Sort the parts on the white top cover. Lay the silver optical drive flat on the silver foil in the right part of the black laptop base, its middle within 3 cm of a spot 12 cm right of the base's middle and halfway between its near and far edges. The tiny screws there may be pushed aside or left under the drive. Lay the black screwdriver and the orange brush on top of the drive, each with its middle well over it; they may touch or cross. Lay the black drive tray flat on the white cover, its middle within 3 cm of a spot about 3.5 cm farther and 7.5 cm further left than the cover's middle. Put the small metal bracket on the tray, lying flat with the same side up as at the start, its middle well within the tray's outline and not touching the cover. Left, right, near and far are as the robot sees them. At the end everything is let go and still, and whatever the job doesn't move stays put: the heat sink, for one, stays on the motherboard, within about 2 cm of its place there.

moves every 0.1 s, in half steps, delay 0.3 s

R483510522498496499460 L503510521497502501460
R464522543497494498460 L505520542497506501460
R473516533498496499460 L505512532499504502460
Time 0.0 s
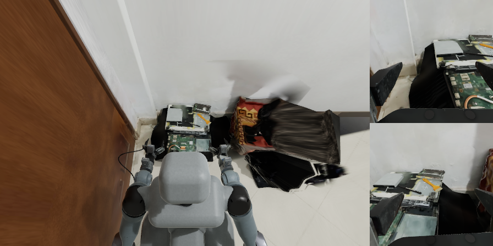C562 R543809384486527595599504514102e573785224 L441810386515528595599500485102e414787226

R474516531496496499460 L503518531496504502460e474516538
R464524543494492498460e513532559 L508522542496506502460e471520553
R456524555497492498460e514536572 L506524552496508502460
R474520535497496498470 L505518532497504501467
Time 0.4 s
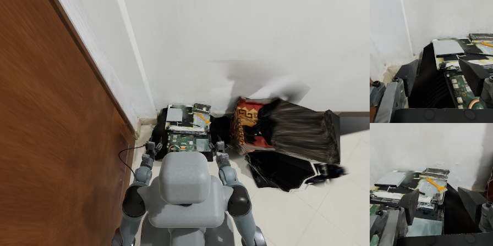C562 R538812390483529594598503517054e573790232 L442813392517530594598500482055e413791232

R472520534497494498484 L503518536497504501481
R464524543495492497500 L509526544496506502500
R455528552495492497500 L505526554496508502500
R470518533 L504520534497506501500
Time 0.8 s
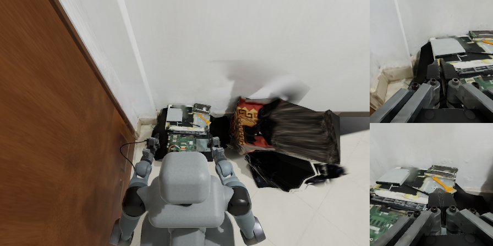C562 R531816399479532592598503522001e574796243 L443817400521532593598500478002e409795242

R470520533496494499500e510512550 L502520537496504502500
R463526545494492498500e510514567 L508526546496506502500
R459526554496492495500 L506524555496506502500
R472520534 L504520534
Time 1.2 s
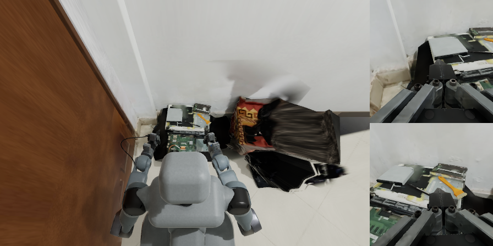C562 R523820407475535590597502526000e573801254 L444821408524534591597500474000e407798251

R470520533496494499500 L504518534497504501500
R463526545494492498500e504506565 L506526545494508501500
R457526553497492498500e504504577 L504528555494508501500
R475520534498496496500 L502518537
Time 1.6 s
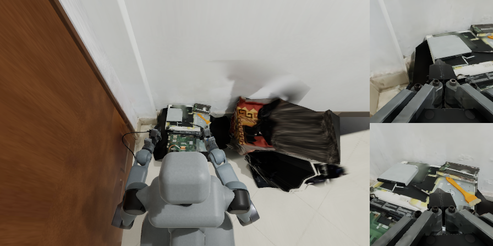C562 R517825415471538588595501530000e573803266 L446825417527537589596501471000e406801261

R475522534495496497500 L504520534496504502500
R463526545494492498500 L507524543496506502500e486496556
R457528553494492498500e496496577 L505526554496506502500e487494566
R475522534e508492553 L501520534496504502500
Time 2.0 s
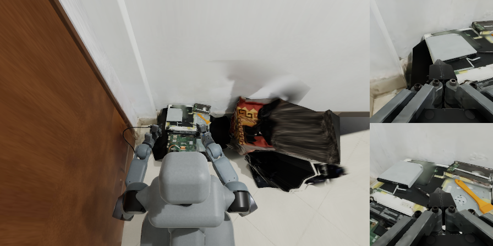C562 R510829424468541586594501535000e573804278 L447829426531539587594500466000e405802272

R475520534498494496500 L503520536496506502500
R465526544497492498500 L506526545496508502500
R457528553495492497500 L504526555496506502500
R474522535497496498500e498488554 L501520534
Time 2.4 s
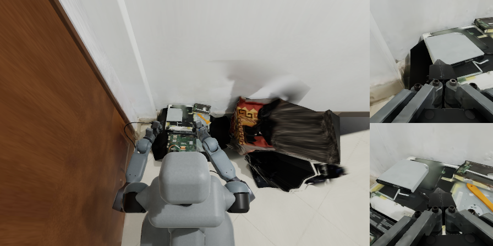C562 R502833432464544583592501539000e572803290 L448833434534542584593500462000e404801282

R475522534497496498500e502484554 L504518534497504501500
R473526537496494495500 L507522536496506502500
R469520539495494497500 L503518538
R474518531497494498500 L503516531497504501500
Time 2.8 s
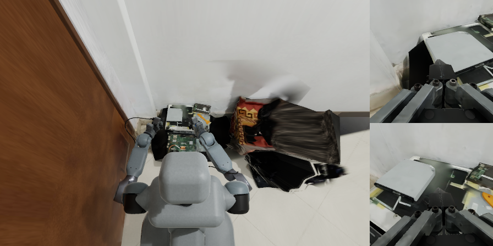C562 R495837441461546580590501543000e569802301 L449838442537544582591500459000e404800292

R484516523e503484538 L504514519
R488514518497498498500e507482536 L499508519
R492512516 L504510515497502501500
R492508516 L504508515
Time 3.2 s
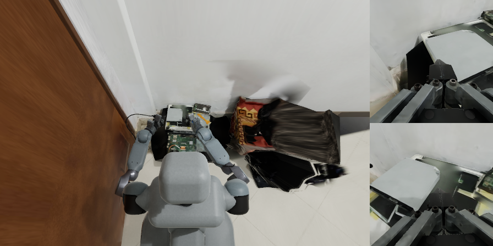C562 R489840447459548577588501547000e566799310 L450841449539546580590500456000e405799300

R491510511498498499500 L501506513
R491508511e508486524 L503508509500502500500
R492506512e509484526 L505506511
R495506511499498497500 L502504511499502502500
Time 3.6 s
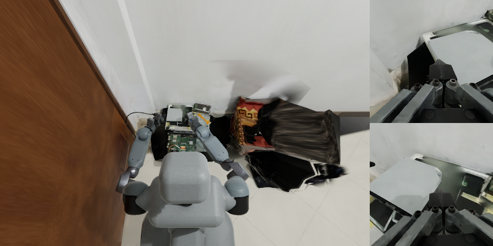C562 R487842451458550576588501548000e566797316 L450842452540547579589500455000e406798303

R497508508 L504504508
R497504505 L502502504
R497502501
hold
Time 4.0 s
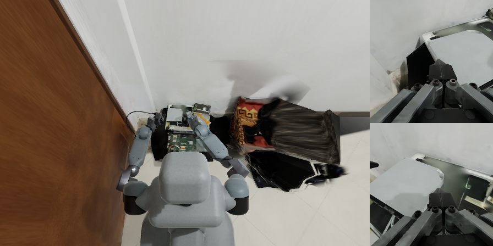C562 R486843453458550575587500549000e566795319 L451843454540547578589500454000e407797306

hold
R498514499 L502516501500502500500
R498528499 L502530504498504499500
R499538497 L499538502
R499538497 L498534503
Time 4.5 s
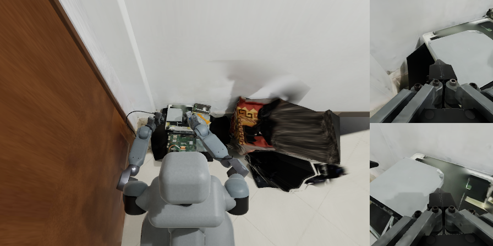C562 R485844453458550575587501549000e566794320 L451844454541547578589500454000e407797306

R498528496 L502520501
R497518498e503494509 L506504499
R487508498e503492514 L512496501
R484504502 L520496499
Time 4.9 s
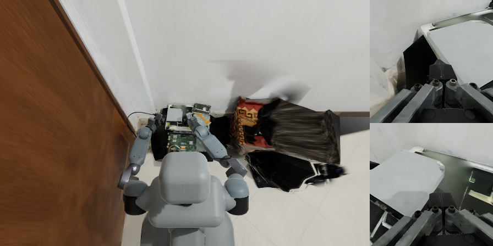C562 R485849453458550575587501549000e564795320 L451850455542548577588499453000e408797308

R486504500 L520498499
R484504499 L518498498
R486504496 L519500496
R486504493 L518498495
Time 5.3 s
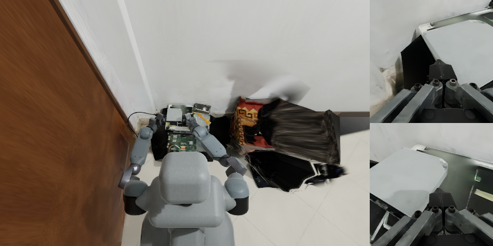C562 R483850453458550576588500548000e564794322 L452850455541548577588500453000e409797308

R486504493 L518498495
R486504493 L518498495
R487500491 L518496495
R487496491 L518494495
R486490493e512490511 L518490495
R484484492e514488512 L517486497
R483474493 L514478497
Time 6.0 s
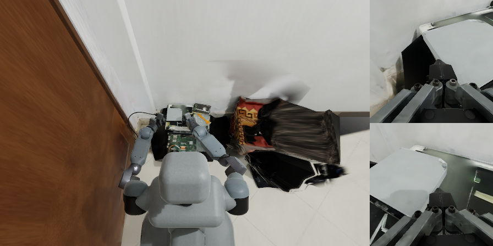C562 R483850454459551576588500548000e564793323 L453850455540548578589500454000e409798308

R479466495 L510472499
R478460497 L508466498
R478458497 L510464499
R481470497 L511476498
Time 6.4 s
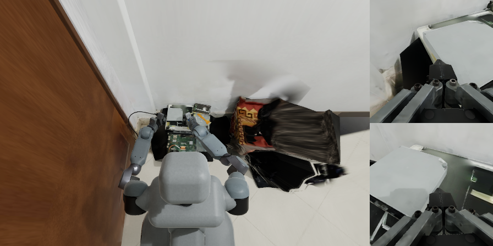C562 R484849453460552576588500547000e566792324 L454848455541549577588500453000e409798308

R481482497 L511488498
R479488495 L511496498
R479488495 L511496498
R479488495 L511496498
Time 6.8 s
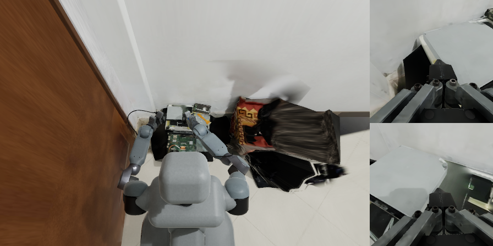C562 R484845454460551576588499547000e568792323 L453843455541548578588500453000e408797307

R479488495 L511496498
R479488495 L511496498
R479488495 L511496498
R479488495 L511496498
R479488495 L511496498
R479488495 L511496498
R479488495 L511496498
R479488495 L511496498
R498488474502498504500 L530498477501504498500
R517488453 L549500456
R529492442 L561502442
R531490444 L563498441502502497500
R522488452 L554496452
R522490450503498502500 L552498451
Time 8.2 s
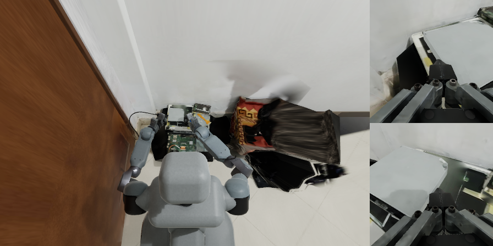C562 R489844448460551576588500547000e573793319 L458843450541548577588500453000e408799303

R527488446 L557494447503504499500
R523492451 L555496450
R522490452 L555496450
R527488446 L557496447
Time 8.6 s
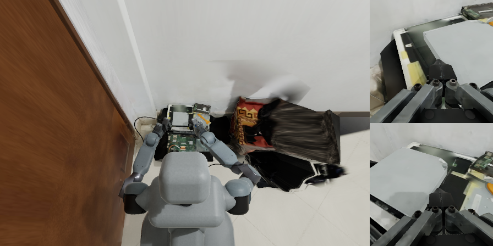C562 R498844438460550576588499547000e583793310 L467844440541547578588501453000e411802294

R525490452 L556496449
R525490452503500502500 L555496450e498502470
R529488447 L558494445502502497500e497502469
R525494449 L555498448
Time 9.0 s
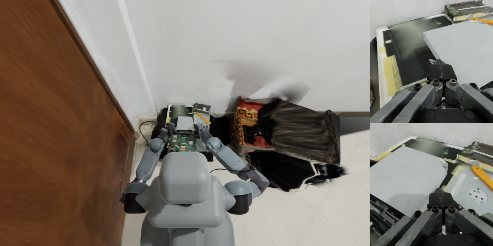C562 R506844429460550577588499547000e592791300 L476844431541547578588501453000e413804287

R523490451 L555498448
R529488447 L558494445503504499500
R525494452 L555498448
R523492451 L553496449
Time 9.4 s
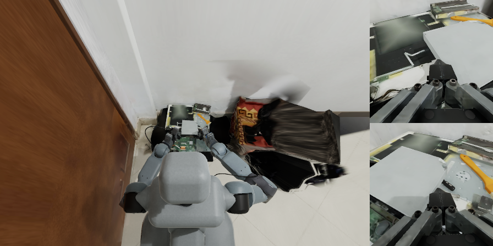C562 R515844420461549578589498546000e600787292 L484844422541546579588501453000e413805281

R529490447502498504500 L557494447e500500476
R525494452 L553496449e495498482
R525494449 L555496448
R528490444502496504500 L557496444502502497500
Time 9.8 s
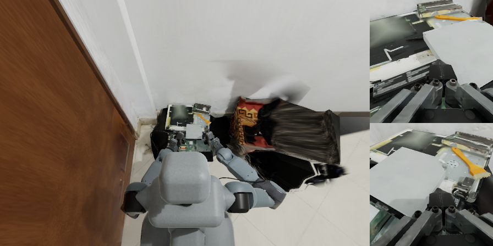C562 R524844410461549578589498546000e608781283 L493843412542545579588502452000e415806274

R523494451e524468461 L555498448
R523496451e521468461 L553498446e498498484
R529492447503498502500 L557494444e497498486
R526494450 L555496448
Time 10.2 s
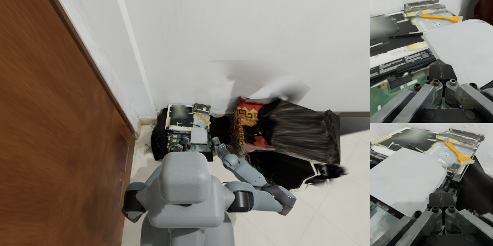C562 R532844400461548578589498546000e615773276 L502844402542545579588502452000e417806270

R513512463 L541512460501504498500
R505524475 L533526472
R496520481 L524526478
R488520489 L516524487e488498514
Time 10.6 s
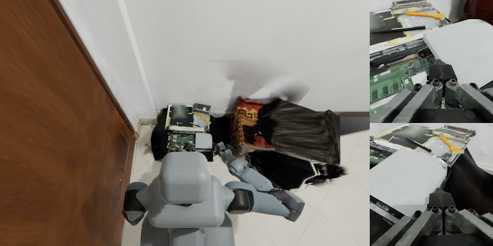C562 R540844392461547579589497546000e619766269 L510844394542544579588503452000e417805267

R482520495 L511524495e485498519
R483516493 L511518495
R490502493 L502506494
R498498492 L493504493
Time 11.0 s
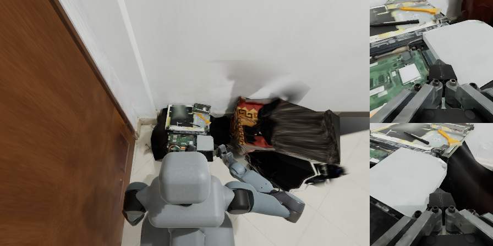C562 R543849390461547579589496546000e619766268 L512849391542544580588502452000e417805267

R500498493 L494502494
R505498496 L489500498e480494508
R511496498 L483498500e476494508
R513496499 L482496505
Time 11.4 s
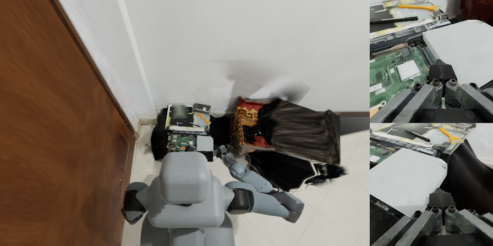C562 R542850389460547579588498547000e619767268 L512850391543544579587502451000e415805268

R514492500 L482490505
R514488500 L479488505
R509492501 L482494505
R503496499 L489500502
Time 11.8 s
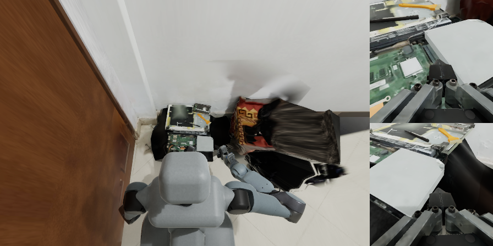C562 R544850388459547578588498547000e620765268 L510849390544544578587501451000e412804268

L493502500
L492502502
L492504502
L492504502
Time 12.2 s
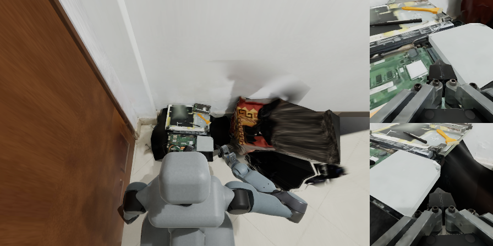C562 R546848388459547579588498547000e621763268 L509848391544543579587502451000e411804268

L492504502
L492504502
L492504502
L494502501
L496502502
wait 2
R499476509 L498476511
R498450518 L498450521
R496456545500504500500 L503448550499498494500
R494478563499506502500 L504470570496498492500
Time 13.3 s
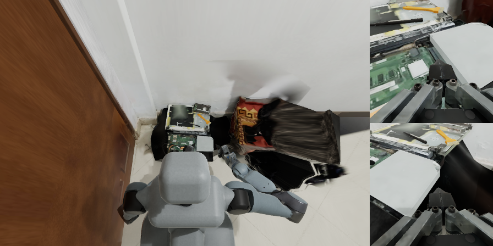C562 R546848388459547578588498547000e621763268 L508848391543544579587502451000e411804269

R495490572499508502500 L502486579494498494500
R500496572498508499500 L501492578493498493540
R499498574498508499500 L502496576493498493540e514502569
R500502572497508501500 L500498579493496493540e510496574
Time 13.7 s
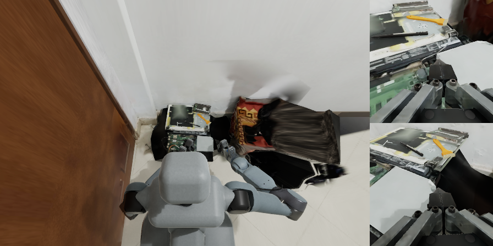C562 R545842397461548579590499545000e620765271 L509841400545545577587497451000e414805275

R500502546497506501500 L500500550497498498536
R500502546497506501500 L504500548497498498524
R499506559496508499500 L506500562492498494513
R499502574497508501500e460544541 L502494579493498493500e508486578
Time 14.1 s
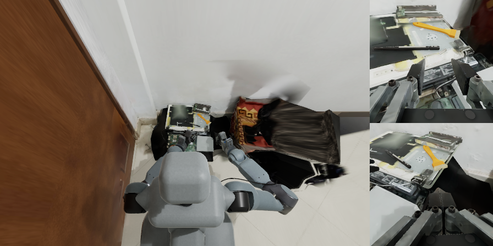C562 R544841411465549580592500540000e615773278 L509840415546547576588490453045e417805288

R499502548e472530524 L498496554e490484561
R502502547498506499500 L497502551496498499500
R500504560497508498500 L505502561492498494500
R497498573497508501500 L504494577493498493500
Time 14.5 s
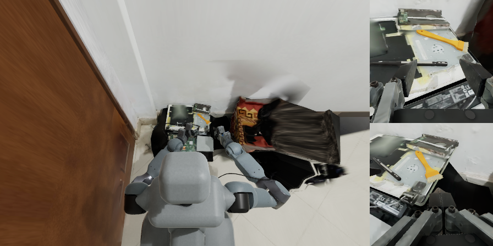C562 R543841422468551580593501536000e609780285 L510840427547548574588483455064e420804299

R500502546 L497498551e494476556
R500504546498506499500 L498502549495498497500e493472558
R497510558496506499500 L502504562493500496500
R495502572497508501500 L501496578493498493500
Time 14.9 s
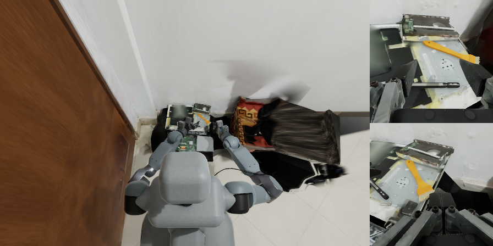C562 R543841434472552581595502532000e603784293 L511840438548550572587478457064e423801310

R502502547498506499500 L499498552495498497500
R500506543497504501500 L498502549494496498500e504468551
R500508550496506499500 L505502554493498496500e508462560
R498502554498506499500 L498496561497498498500
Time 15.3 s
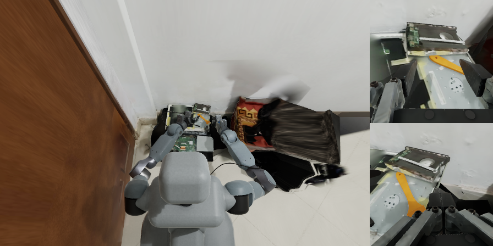C562 R543842445475554581596503528000e597787302 L511840450550551570587472458064e424796321

R498504542498504499500 L498502547
R500506529 L500502532497500498500
R499504523498504499500 L501498527e500474532
R498504521 L500498524497498498500e499472531
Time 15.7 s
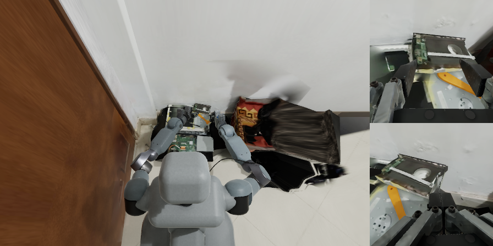C562 R542842454478555581597503524000e592787309 L512840460550553568586468461064e427790331

R498504518e497488522 L497500522
R502502516497502501500e502486523 L497502519
R504502515 L503500517498500499500
R502502516 L503498517
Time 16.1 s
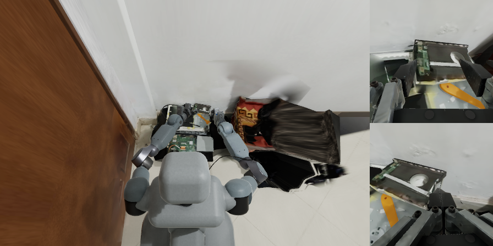C562 R542842459480555581597504522000e589787314 L512840465551553567586465462064e428785336

R496504514 L500496517e500478522
R496504509 L501498513498500499500e497478519
R498502506 L497500508
L495500504
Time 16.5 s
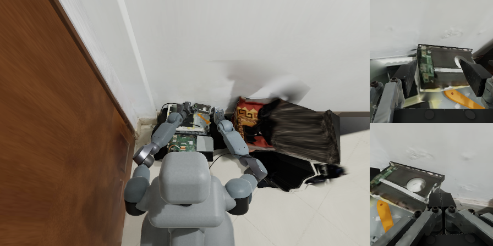C562 R542843462480556580598504521000e589786317 L512840468552553567586464463064e430783339

hold
R496500499
R496500499
hold
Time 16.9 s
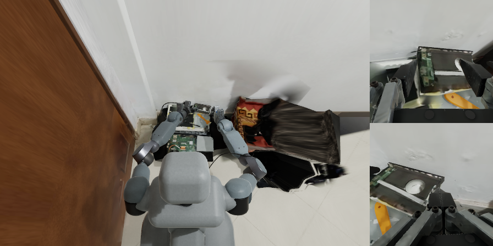C562 R542843463480556580598504521000e588785318 L512840469552554567586464463064e430781341

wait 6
R500514500498502499500 L502514501
R500528500 L502528501
R501536498 L502536497
R504538498 L501534498
R499526497 L504522498
R497516498 L507510497
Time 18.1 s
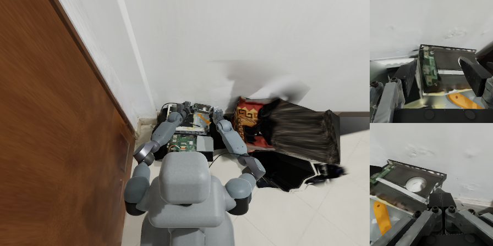C562 R542846463481557580598504521000e586786319 L512843469552554567586464463064e431780342

R489506502 L517500497
R486504503 L521500495e502492508
R488500504 L518500495e497490508
R487500501 L516500494
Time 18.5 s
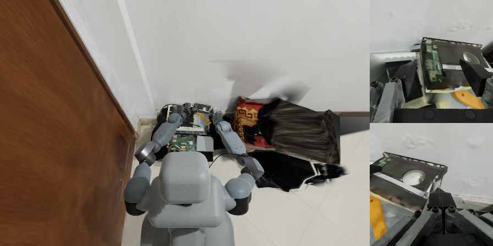C562 R541850463481557580598504520000e585787319 L512846469551554567586464463064e433780342

R483500500 L516498494
R484500499 L516498494
R484500499 L516498494
R484500499 L517498492
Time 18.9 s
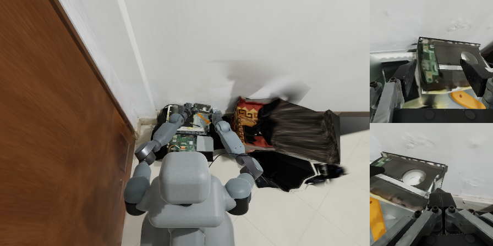C562 R541850464483557580598503519000e584787320 L513847469551554567586465464065e433779343

R486500500 L517498492
R487496498 L517496492
R485494497 L519494493
R485490497 L519490493
R487488498 L519488493
R488486499 L519484493e490490508
R488484499 L519482493e488490507
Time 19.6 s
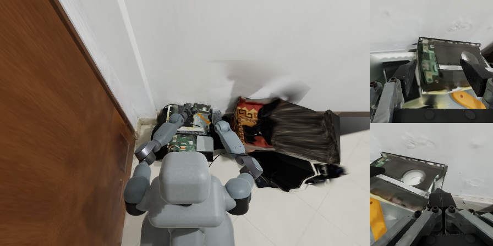C562 R540850464483557580598502519000e584787320 L513847469550554567587465464065e432779343

R488488499 L521484495
R490494501 L522490493
R488496499 L520492492
R488496499 L520492492
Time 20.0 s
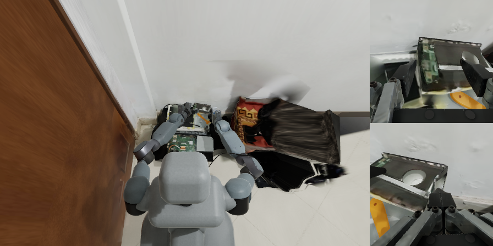C562 R540848464483557580598503520000e584787320 L513845469550555567587465464065e431778344

R488496499 L517494492
R487496498 L517496492
R486496500 L516496494
R486496500 L516498494
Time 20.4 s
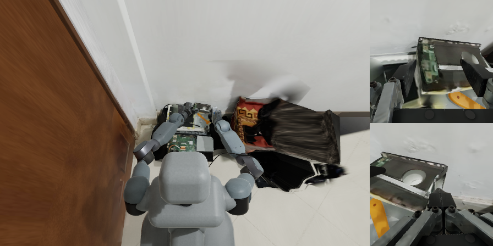C562 R540848464483557580598502519000e584787320 L513845469550554567586465464065e430778343

R486496500 L516498494
R486496500 L516498494
R486496500 L516496494
R488496499 L517496492
R488496499 L516496494
R488496499 L516496494
R490496501 L517496492
R490496501 L517496492
R490496501 L516496494
R490496501 L516496494
R490496501 L517496492
R490496501 L517496492
R490496501 L516496494
R490496501 L516496494
R462496499503488502500 L488496482501492498500
R435498497503478502500 L460496473504480498500
R453502498502484501500 L479498474502488497500
R457502500503484499500 L485494473502488497500
R437500496503476499500 L463488473504480498500
R431502495502474501500 L460496466502480497500
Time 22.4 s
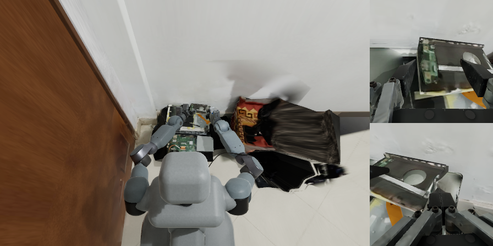C562 R533848464475556579596503528000e584786321 L506845467543554573590466472066e425782339

R433502496502474501500 L462494467503480495500
R429502498504472501500 L459492468505478496500
R433504496503476499500 L464494471504480498500
R434506494502476501500 L464494471504480498500
